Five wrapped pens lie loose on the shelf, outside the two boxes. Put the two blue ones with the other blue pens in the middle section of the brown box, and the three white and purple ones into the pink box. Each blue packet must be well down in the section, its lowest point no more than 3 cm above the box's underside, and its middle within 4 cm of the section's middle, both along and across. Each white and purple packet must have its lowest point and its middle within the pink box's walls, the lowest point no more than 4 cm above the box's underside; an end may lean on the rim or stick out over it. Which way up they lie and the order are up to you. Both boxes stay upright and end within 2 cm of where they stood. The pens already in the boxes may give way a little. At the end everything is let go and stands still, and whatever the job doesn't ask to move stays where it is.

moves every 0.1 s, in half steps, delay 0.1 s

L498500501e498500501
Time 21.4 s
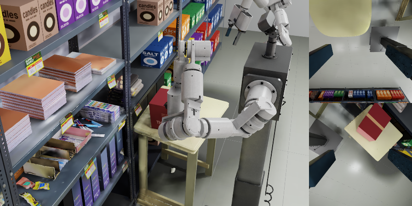C530 R617701786474596508470484594094e677664816 L530704553500600497538503593094e535668507 E500539

L494500507502498499500e498502501
L485504512503494501500e495504504
L475506518505492502500e492508507
L467510525506492504500e487512511
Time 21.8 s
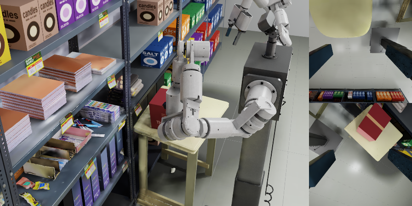C530 R617701786474596508470484594094e677664816 L527704555498600497536503593094e534669508 E500539

L460512530506490504500e484514515
L455516532507488506500e482518520
L448520537507486506500e480522520
L440524540507484508500e480526525
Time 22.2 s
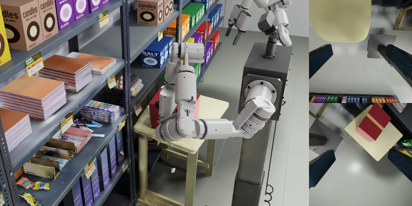C530 R617701786474596508470484594094e677664816 L518708561493600501529501596094e530672512 E500539

L433528543507484508500e478532527
L430532546509484507500e477536530
L426536547510482509500e477542530
L423542546509482512500e478546532
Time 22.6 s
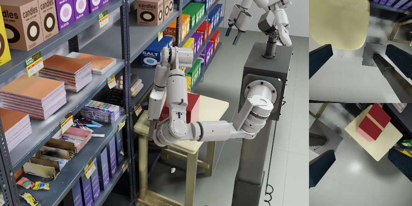C530 R616701786474596508470484594094e677664816 L504714571486599505518497598094e525679518 E500539

L421546545509480512500e479552534
L420550543508480510500e482558537
L421556541508480510500e486562535
L422562538509478512500e489568534
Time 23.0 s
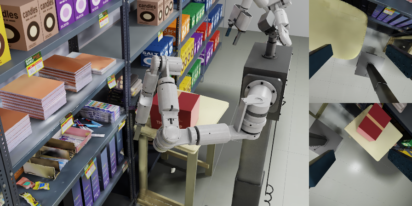C530 R616701786474596508470484594094e677664816 L487724580476597508505492600094e521691526 E500539

L423566534509478512500e494572534
L427572528507478512500e498576535
L431576522504478511500e505578535
L437580515504478511500e511580534
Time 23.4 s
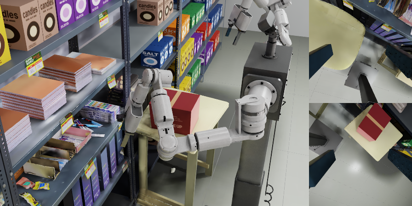C530 R616701786474596508470484594094e677664816 L471738587465593509490487599094e520707534 E500539

L443584509502478512500e518584532
L451588501500476511500e524582529
L459590494500478511500e530582527
L467590487498480511500e537582524
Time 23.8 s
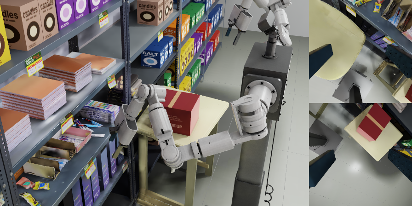C530 R617701786474596508470484594094e677664816 L460755590456590504475483595094e524724541 E500539

L475592480495480510500e542580525
L484590474495480508500e545576523
L493588471493480509500e550570519
L502586465490482508500e553566516
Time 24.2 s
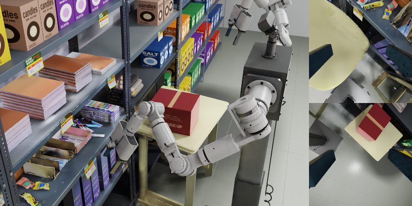C530 R617701786474596508470484594094e677664816 L455774586449586495462483591094e533741546 E500539

L509582462488486509500e557562515
L515578460488488507500e558558512
L519572461488488507500e558552512
L524566461488488507500e557546510
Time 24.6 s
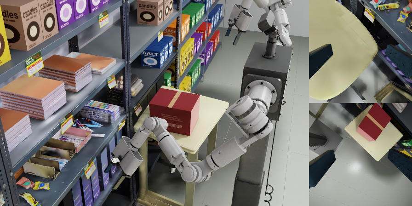C530 R617701786474596508470484594094e677664816 L458791578445582482453488588094e545754550 E500539

L526560460487492505500e555540509
L527554464486494503500e552534508
L528546466486494503500e548528507
L527540470488496502500e544524504
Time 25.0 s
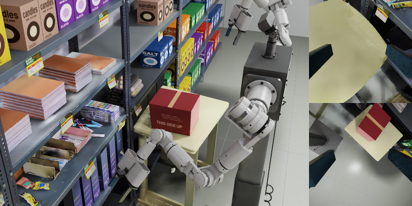C530 R617701786474596508470484594094e677664816 L464803571444577471448494585094e557763552 E500539

L524534474491496504500e539520502
L519526478491498504500e533514502
L515520484492498501500e524510502
L512514487e516506502
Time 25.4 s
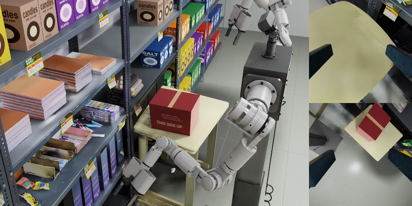C530 R617701786474596508470484594094e677664816 L469809566443574464446498584094e565767553 E500539

L505506492e510504498
L499502496e501500497
L497500497
L497498497
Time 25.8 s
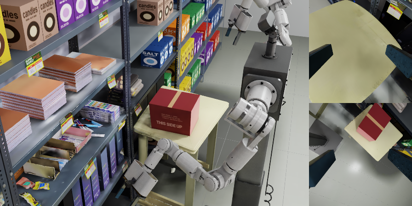C530 R617701786474596508470484594094e677664816 L471811565444574463445499583094e568768553 E500539

L495500498
L495500498
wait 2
B503500495
B507500489
B510500484
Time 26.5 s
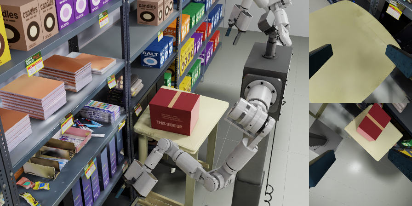C530 R617701786474596508471484594094e678664816 L470811565443574463445499584094e567768554 E500539

B512500482
B512501480
B512501480
B512501479
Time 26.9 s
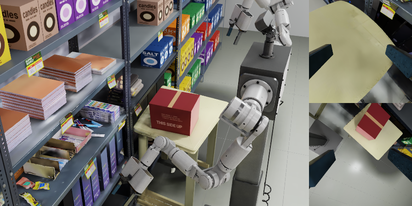C530 R619701788474596509474484595094e680664815 L465811572442574465448499585094e562768557 E500539

B512501479
B512501479
B512501479
B512501479
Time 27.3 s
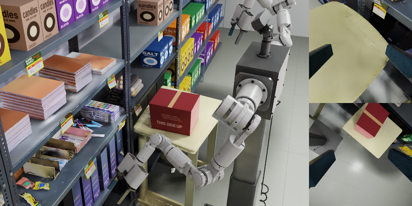C530 R621701789474596510477484596094e684664814 L459811579441574468451499587094e555768561 E500539

B512500479
B512500479
B512500479
B512500479
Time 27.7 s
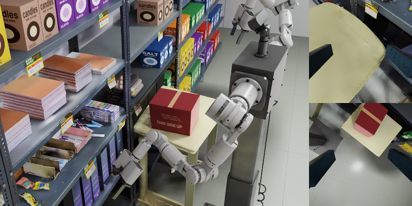C530 R624701791475596511481484597094e687664813 L454811587440574470455499589094e549768565 E500539

B512500479
B512500479
B512500480
B512500479
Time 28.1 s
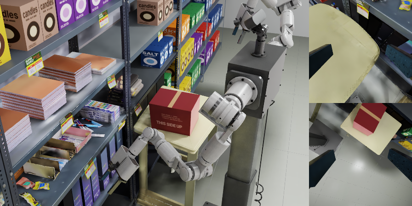C530 R626701792475596512485484598094e691664812 L449811595439574472458499591094e543768569 E500539

B512499479
B512499479
B512499479
B513500479
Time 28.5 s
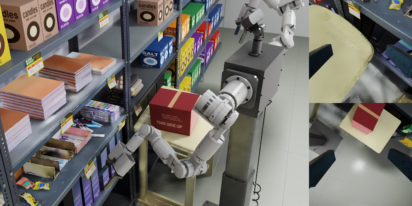C530 R629701793476596513489484598094e694664811 L444811603438574475462499592094e537768574 E500539

B513500479
B513500479
B512500480
B512499479
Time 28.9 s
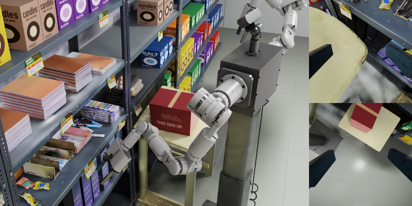C530 R632701794476596514493484598094e698664809 L439811612437574477465499594094e531768579 E500539

B512499479
B512499479
B513500479
B512500479
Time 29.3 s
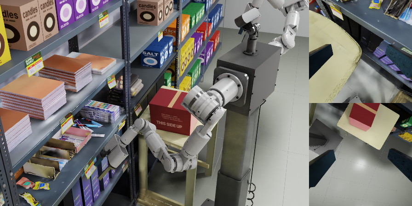C530 R635701795477596515496484599094e701664808 L435811621436574480469499595094e526768584 E500539

B513500480
B512500480
B513500479
B513500479
